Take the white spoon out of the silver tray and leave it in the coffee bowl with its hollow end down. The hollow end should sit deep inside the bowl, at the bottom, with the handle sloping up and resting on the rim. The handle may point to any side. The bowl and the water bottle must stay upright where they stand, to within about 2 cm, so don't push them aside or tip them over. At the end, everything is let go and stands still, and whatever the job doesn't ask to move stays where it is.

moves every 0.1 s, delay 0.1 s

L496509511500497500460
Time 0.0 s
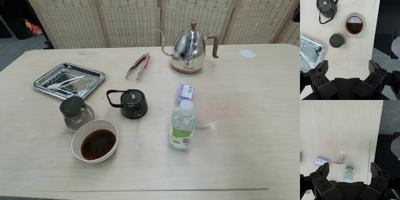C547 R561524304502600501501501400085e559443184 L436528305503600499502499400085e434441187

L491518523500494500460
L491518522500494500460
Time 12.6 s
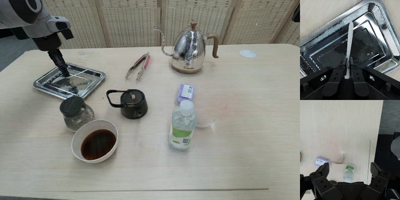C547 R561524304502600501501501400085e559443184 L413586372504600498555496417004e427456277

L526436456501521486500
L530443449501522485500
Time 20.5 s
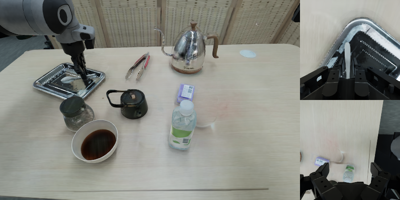C547 R561524304502600501501501400085e559443184 L426598380497600499520499402011e431465286

L500499499500501500490
L500499499500501500490
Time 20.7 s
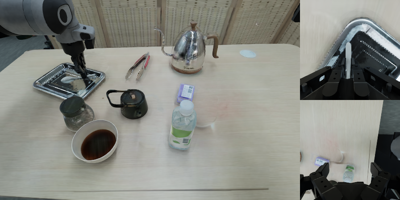C547 R561524304502600501501501400085e559443184 L426598380497600499520499402010e431465286

L500499499500501500490
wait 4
L500489499
L500478499
L504459495501504496490
L507443490501508491490
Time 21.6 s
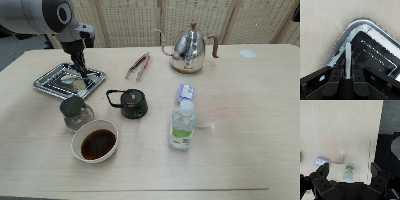C547 R561524304502600501501501400085e559443184 L426596381497600500520500402010e431464285

L514436479502513485490
L519436469503515481490
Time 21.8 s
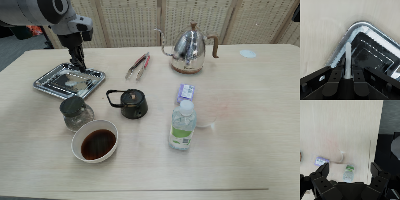C547 R561524304502600501501501400085e559443184 L427588382500600501516502401010e430460282

L523441459503517479490
L526447453503518478490
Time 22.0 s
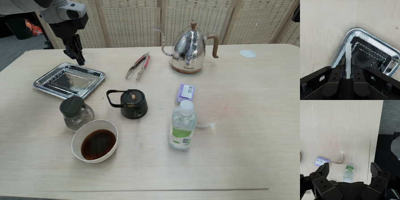C547 R561524304502600501501501400085e559443184 L429579380509600504508503400010e428455276

L529451450503519478490
L530452449504519478490
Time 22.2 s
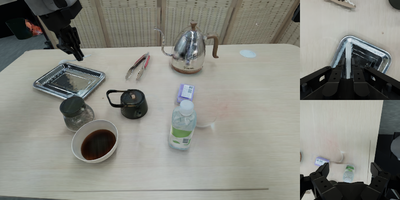C547 R561524304502600501501501400085e559443184 L433571375520598504500504400010e426450270

L530455448505519479490
L530456446505519479490
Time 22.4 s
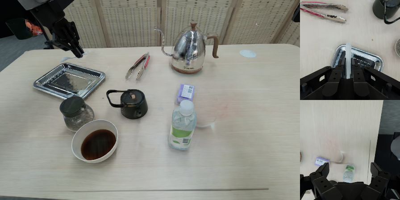C547 R561524304502600501501501400085e559443184 L437564369531595504491507401010e426446263

L528462446505517480490
L526467447505516481490
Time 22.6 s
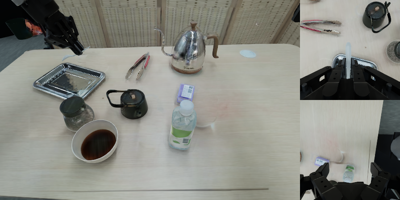C547 R561524304502600501501501400085e559443184 L441558363540591503483510402010e427442257

L521475455505513484490
L520479455505513484490
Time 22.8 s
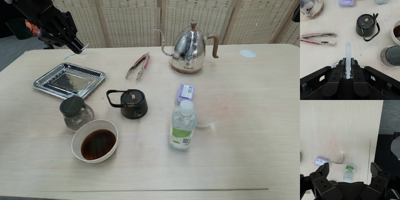C547 R561524304502600501501501400085e559443184 L445553355550587501475515404010e428440251

L521480454505513484490
L519483458504511485490
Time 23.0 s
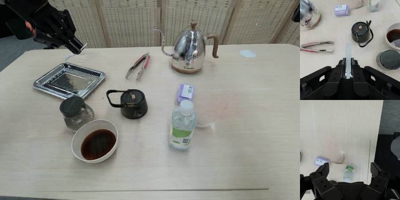C547 R561524304502600501501501400085e559443184 L447551351554584499471518406010e429438248

L518484455505511485490
L518485453505512484490
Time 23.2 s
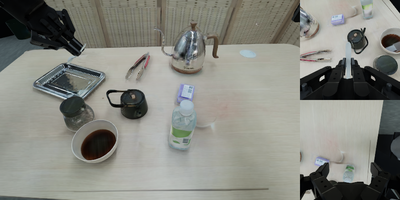C547 R561524304502600501501501400085e559443184 L449549345560580497466521408010e430437245

L516487456505511485490
L515489454505511484490
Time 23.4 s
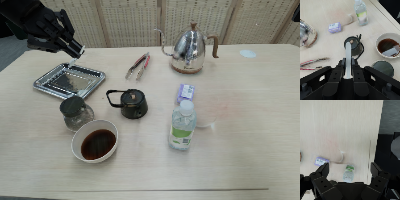C547 R561524304502600501501501400085e559443184 L452548339565576494462525411010e431437243

L515491452505512483490
L514492457505510484490
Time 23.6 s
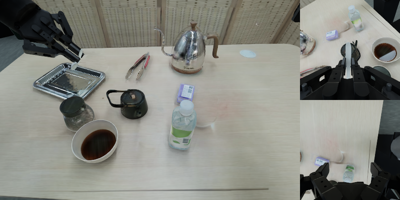C547 R561524304502600501501501400085e559443184 L454547333569572491458529414010e432436240

L512495456506510483490
L512497454506511483490
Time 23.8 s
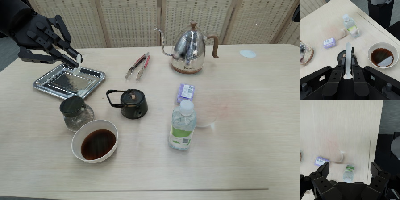C547 R561524304502600501501501400085e559443184 L456547326573567487455533417010e432436239

L510498458505510484490
L509502457505510483490
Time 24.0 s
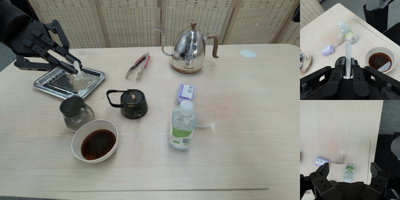C547 R561524304502600501501501400085e559443184 L457547320577562483452538421010e432435238

L508504456506510482490
L507505461505509483490
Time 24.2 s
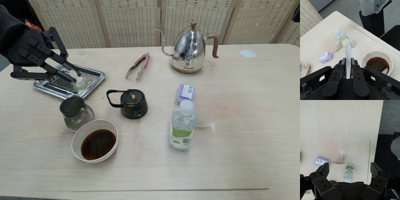C547 R561524304502600501501501400085e559443184 L458548313580557479450543424010e432435238

L505509461505509483490
L504514461505511482490
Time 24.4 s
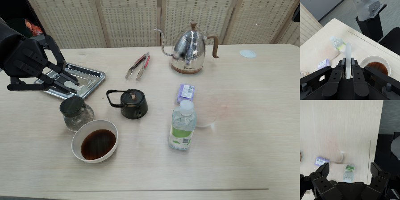C547 R561524304502600501501501400085e559443184 L458550307582552476449548428010e431435238

L502514465504510483490
L499518465504511483490
